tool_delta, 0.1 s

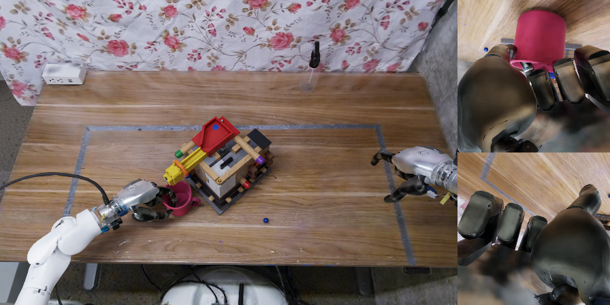R 378 770 350, -26 96 -2, 9 0 -100, 82, tips -8 -125 242, -10 -225 241, 9 -150 145, 31 -152 139, 49 -153 126. L -163 973 356, 70 71 -12, 26 -9 96, 5, tips -28 163 220, -28 179 219, -17 159 128, 3 163 122, 21 171 111. Camera 1041, 0 87 49, 100 0 0

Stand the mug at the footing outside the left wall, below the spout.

R500500500500500500502t500500500i500500500m500500500 L496506498499500501495t500500500
